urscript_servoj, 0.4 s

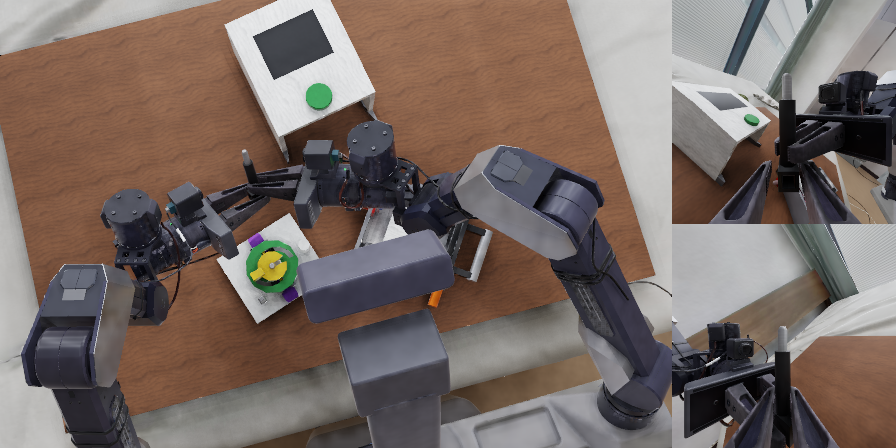R joints 42 119 -64 -51 24 7, 382 77 225, 33 91 -23, 74 -40 -54, 12. L joints -17 108 -40 -61 -52 -3, 372 84 208, 28 -94 -22, -76 -35 55, 26. Camera 136 39 1342, 15 -4 -99, -28 -96 0
servoj([0.7348, 2.0786, -1.1137, -0.8941, 0.4179, 0.1205]) # right
rq_move(221) # right
servoj([-0.2926, 1.8907, -0.7037, -1.0733, -0.9136, -0.0517]) # left
rq_move(185) # left

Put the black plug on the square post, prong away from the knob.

servoj([0.7401, 2.0633, -1.1272, -0.8500, 0.4063, 0.0831]) # right
rq_move(255) # right
servoj([-0.1893, 1.7625, -0.6182, -0.9478, -0.9527, -0.0408]) # left
rq_move(184) # left
